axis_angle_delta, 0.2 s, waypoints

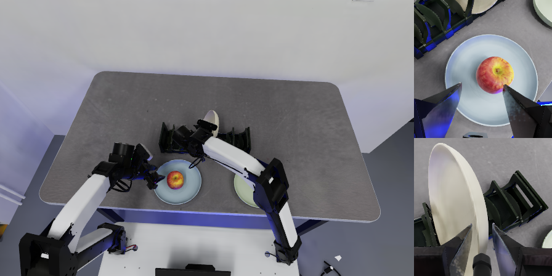R 384 -31 136, 65 -36 -67, -43 -90 6, 25. L 240 175 113, 34 -54 -77, -73 -66 15, 51. Camera -112 -10 913, 54 1 -84, 4 -100 1

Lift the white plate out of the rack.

right position: -0.1 0.2 0.2; rotation: 0.98 0.07 0.17 0.5; gripper: 0.0
left position: 0.9 3.0 3.0; rotation: -0.29 0.78 0.55 13.4; gripper: 5.0
